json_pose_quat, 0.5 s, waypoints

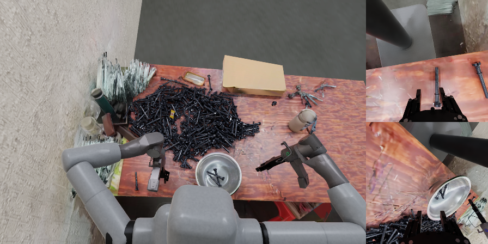R 293 -315 172, -8 51 -86, -55 69 46, 38. L 251 162 54, -35 3 -93, 11 99 -1, 38. Camera -3 33 1217, 45 2 -89, 2 -100 -1
{"right": {"position": [0.293, -0.315, 0.172], "rotation": [0.040, -0.289, 0.919, 0.265], "gripper": 0.038}, "left": {"position": [0.251, 0.162, 0.054], "rotation": [0.181, -0.054, -0.982, -0.003], "gripper": 0.038}}

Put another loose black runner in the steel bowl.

{"right": {"gripper": 0.039}, "left": {"position": [0.249, 0.176, 0.038], "rotation": [0.174, -0.079, -0.981, -0.016], "gripper": 0.039}}
